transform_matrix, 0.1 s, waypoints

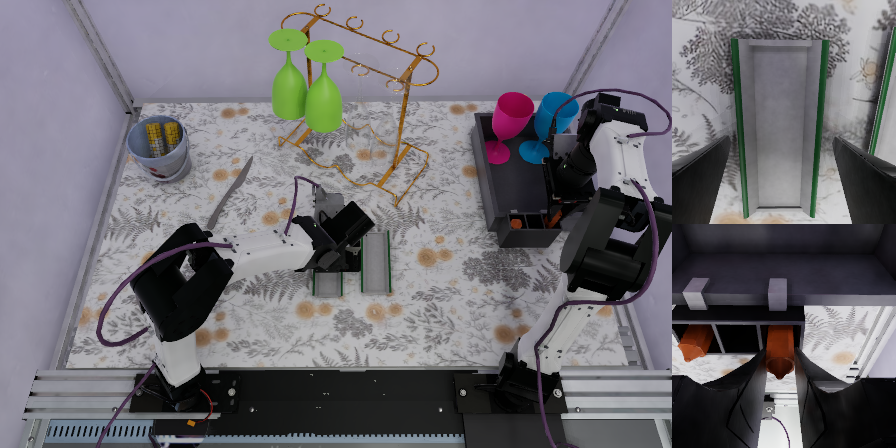R 333 -425 121, 10 1 -99, 1 -100 -1, 20. L 271 38 21, 52 -1 -85, 0 -100 1, 83. Camera -173 11 945, 50 1 -86, 1 -100 -1
right matrix: 0.995 0.005 0.101 0.333 0.004 -1.000 0.010 -0.425 0.102 -0.010 -0.995 0.121; gripper: 0.020
left matrix: 0.853 0.001 0.522 0.271 0.006 -1.000 -0.008 0.038 0.522 0.010 -0.853 0.021; gripper: 0.083

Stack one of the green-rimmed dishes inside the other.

right matrix: 0.992 -0.002 0.123 0.331 -0.003 -1.000 0.006 -0.425 0.123 -0.007 -0.992 0.125; gripper: 0.010
left matrix: 0.854 0.004 0.520 0.273 0.008 -1.000 -0.005 0.040 0.520 0.008 -0.854 0.021; gripper: 0.082
